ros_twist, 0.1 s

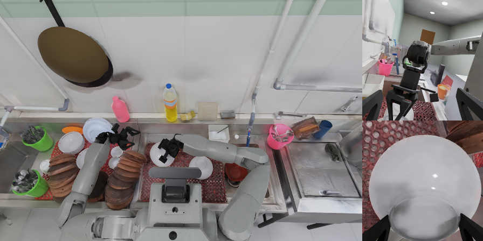R 473 93 482, 14 38 -92, 41 82 40, 79. L 470 253 656, -10 -96 25, -97 15 21, 88. Camera -94 -37 1651, 57 3 -82, 2 -100 -2

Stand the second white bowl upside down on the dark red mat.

right_twist: {linear: {x: -0.051, y: 0.024, z: -0.092}, angular: {x: -0.61, y: 0.25, z: -0.07}}
right_gripper: {position: 0.038}
left_twist: {linear: {x: 0.000, y: -0.002, z: -0.005}, angular: {x: 0.00, y: 0.00, z: 0.00}}
left_gripper: {position: 0.090}
